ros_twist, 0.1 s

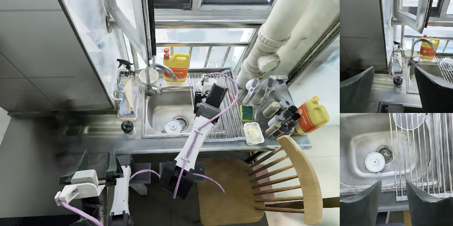R 251 -224 205, 72 -3 -69, -6 -100 -1, 43. L -38 131 459, 98 9 18, 10 -100 0, 70. Camera -193 -47 962, 48 -3 -88, -3 -100 2

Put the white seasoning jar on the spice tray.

right_twist: {linear: {x: 0.011, y: 0.137, z: 0.007}, angular: {x: 0.02, y: 0.04, z: 0.32}}
right_gripper: {position: 0.042}
left_twist: {linear: {x: 0.000, y: 0.000, z: 0.000}, angular: {x: 0.00, y: 0.00, z: 0.00}}
left_gripper: {position: 0.071}
